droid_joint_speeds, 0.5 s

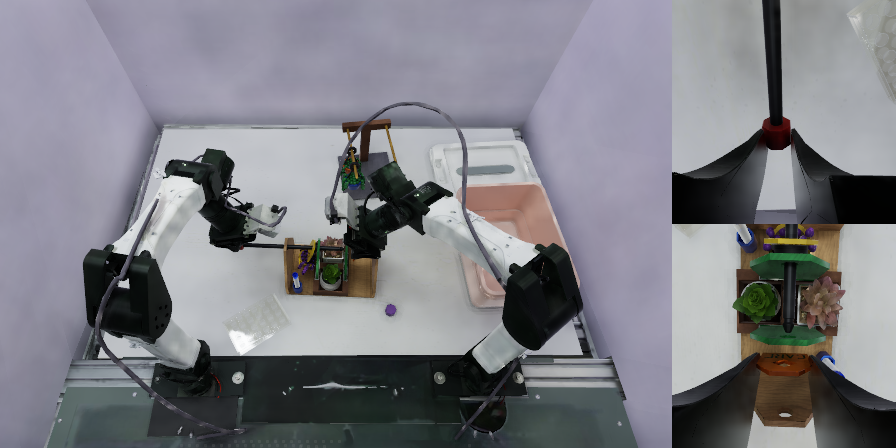R joints 35 91 72 -42 -32 -45, 258 -37 139, 3 67 -74, 100 -3 1, 41. L joints -11 91 75 -72 21 82, 273 229 126, -2 -35 -94, -100 5 1, 22. Camera -174 6 948, 52 0 -86, 0 -100 0

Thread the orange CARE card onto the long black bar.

[0.00, 0.00, -0.06, 0.03, -0.01, 0.00, 1.00, 0.00, 0.01, 0.01, -0.01, 0.00, 0.00, 1.00]
